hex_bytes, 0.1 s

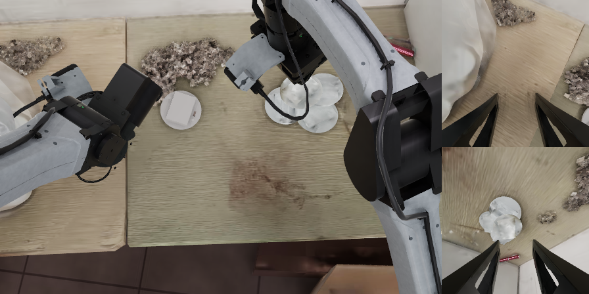R 121 762 428, 18 98 2, -59 10 80, 54. L -196 802 338, -33 83 46, 82 1 57, 58. Camera 839, 1 93 36, 100 -1 0

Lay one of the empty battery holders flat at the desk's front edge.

8007FA7FD8018088037118008008008008008006A6
